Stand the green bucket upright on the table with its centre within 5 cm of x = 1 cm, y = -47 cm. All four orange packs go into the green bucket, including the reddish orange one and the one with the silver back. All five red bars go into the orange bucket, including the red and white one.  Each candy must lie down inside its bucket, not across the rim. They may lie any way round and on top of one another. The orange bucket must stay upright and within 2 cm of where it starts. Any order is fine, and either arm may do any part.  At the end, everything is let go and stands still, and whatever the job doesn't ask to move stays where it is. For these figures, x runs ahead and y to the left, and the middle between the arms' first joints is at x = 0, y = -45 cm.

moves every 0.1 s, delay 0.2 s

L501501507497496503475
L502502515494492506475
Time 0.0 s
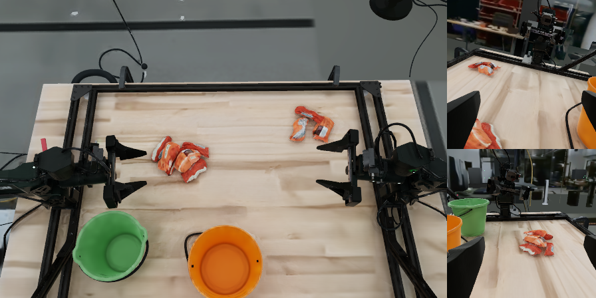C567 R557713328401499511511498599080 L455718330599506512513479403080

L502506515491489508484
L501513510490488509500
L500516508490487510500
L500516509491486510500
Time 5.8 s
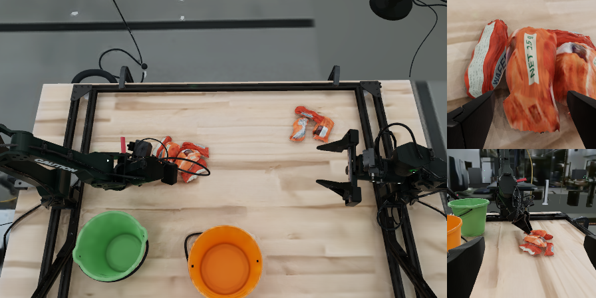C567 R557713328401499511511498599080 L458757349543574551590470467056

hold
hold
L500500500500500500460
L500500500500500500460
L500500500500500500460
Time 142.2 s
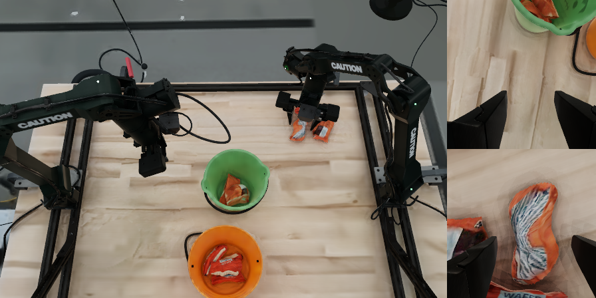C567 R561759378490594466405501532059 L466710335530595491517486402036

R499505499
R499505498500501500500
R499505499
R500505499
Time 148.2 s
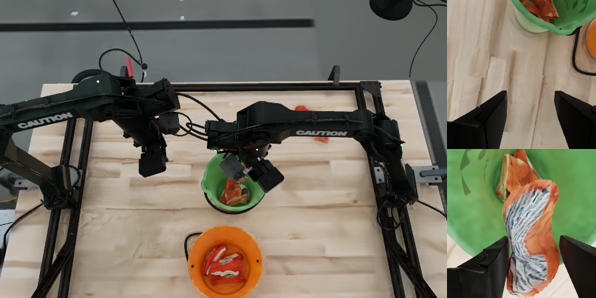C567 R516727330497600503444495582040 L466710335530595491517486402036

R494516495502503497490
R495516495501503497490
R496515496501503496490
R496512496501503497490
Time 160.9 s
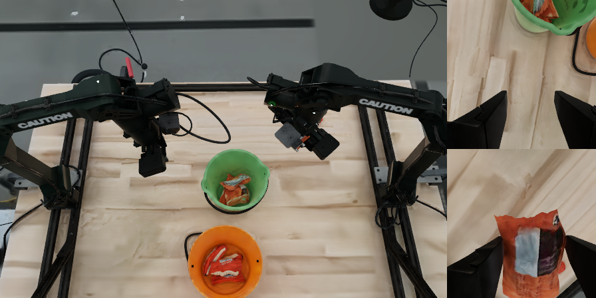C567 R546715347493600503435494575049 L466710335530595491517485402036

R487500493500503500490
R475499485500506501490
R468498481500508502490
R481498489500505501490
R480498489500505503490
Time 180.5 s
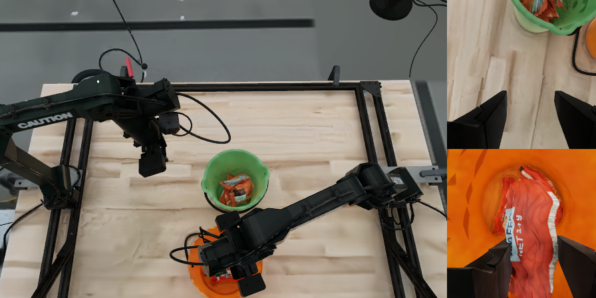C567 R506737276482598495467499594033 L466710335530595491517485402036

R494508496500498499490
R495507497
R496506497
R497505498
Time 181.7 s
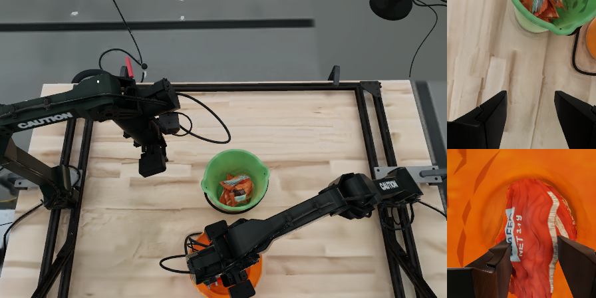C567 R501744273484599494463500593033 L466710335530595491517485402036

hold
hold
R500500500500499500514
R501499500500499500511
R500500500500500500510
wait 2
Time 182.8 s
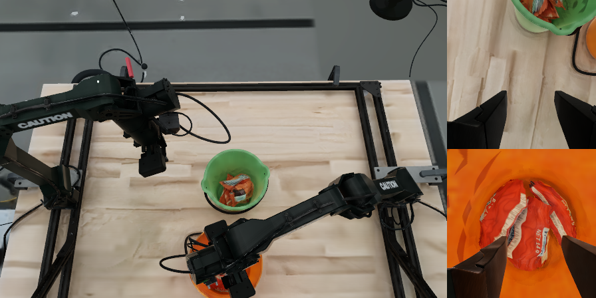C567 R502743274483598493463500593043 L466710335530595491517485402036

R500451500496500510500
R509450504498500505500
R518454508
R526468511501500499500
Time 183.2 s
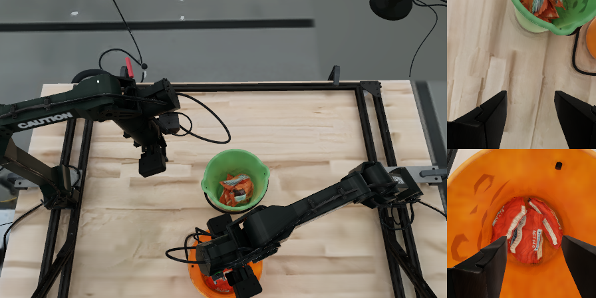C567 R502724273469594487462500593043 L466710335530595491517485402036

R530481513501500497500
R529489513501500496500
R531490513502500495500
R532492513503500494500
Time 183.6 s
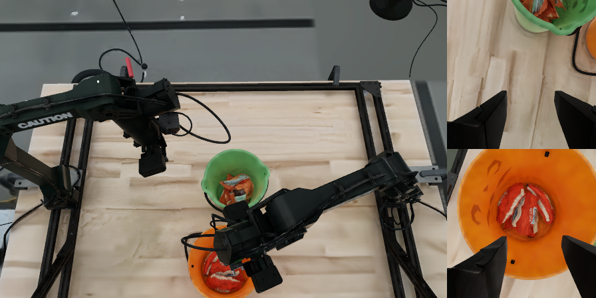C567 R512714278472595489462500593043 L466710335530595491517485402036

R529492512503500494500
R518495508502500496500
R515497506501500497500
R515497506
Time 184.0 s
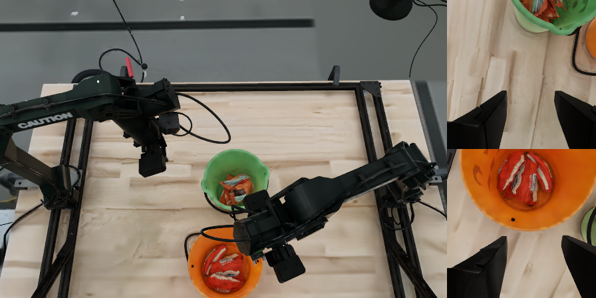C567 R523710282479597492462500593043 L466710335530595491517485402036

R515496506501500498500
R512497505
R510497505501500498500
R508498504
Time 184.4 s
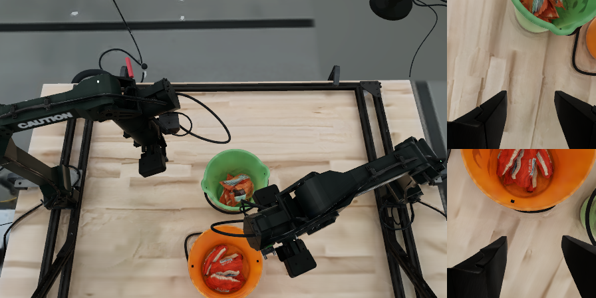C567 R528709284481598493462500593043 L466710335530595491517485402036

R506499503
R505499502500501499500
R505499502
R505498502
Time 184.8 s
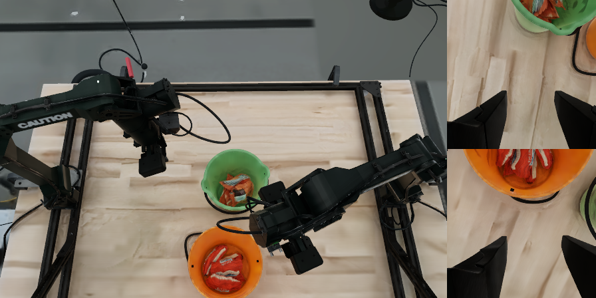C567 R531708286482598493462500593043 L466710335530595491517485402036

R505499502501500499500
R503499502
R501500502
hold
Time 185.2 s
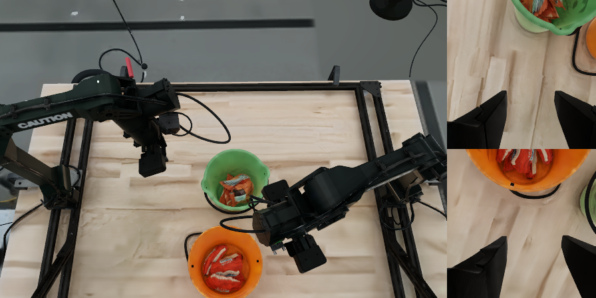C567 R533708286484598494463500593043 L466710335530595491517485402036

hold
hold
hold
hold
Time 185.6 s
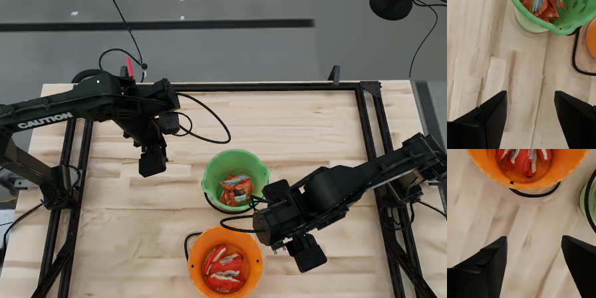C567 R533708286484598494463500593043 L466710335530595491517485402036

hold
hold
hold
hold
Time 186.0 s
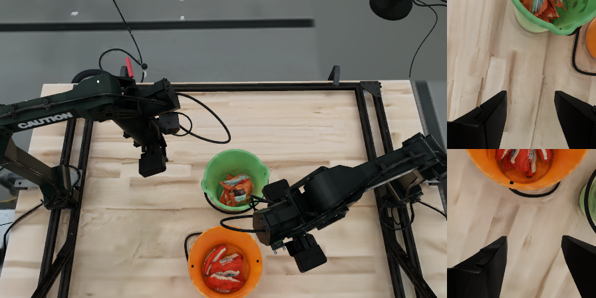C567 R533708286484598494463500593043 L466710335530595491517485402036

hold
hold
hold
hold
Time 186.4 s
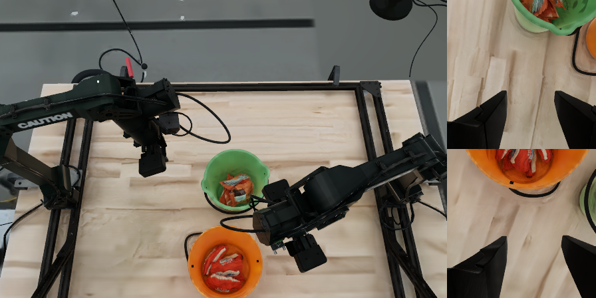C567 R533708286484598494463500593043 L466710335530595491517485402036

done
